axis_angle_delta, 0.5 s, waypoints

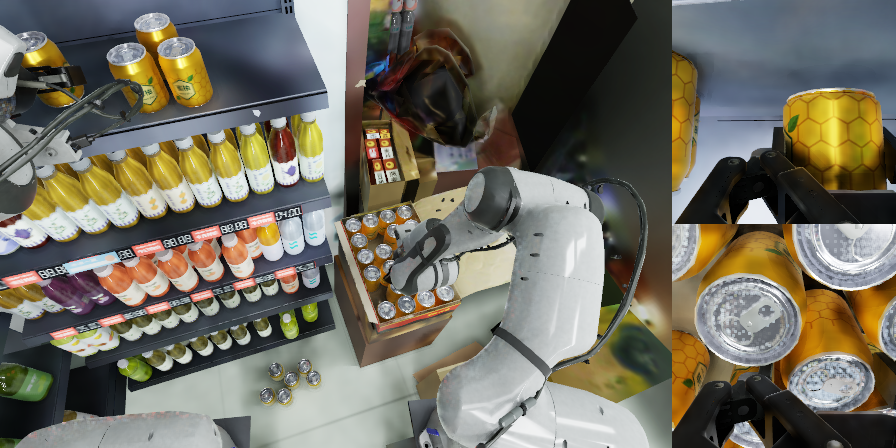R 507 -237 -707, 14 22 -97, -84 54 0, 75. L 525 401 58, 86 7 -51, -8 100 -1, 66. Camera -21 -4 410, 55 -5 -84, -8 -100 0

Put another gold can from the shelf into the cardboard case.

right position: -0.8 0.0 9.5; rotation: 0.76 0.12 0.64 0.8; gripper: 7.4
left position: -14.5 -5.0 -0.6; rotation: 0.65 0.53 -0.54 1.6; gripper: 2.6
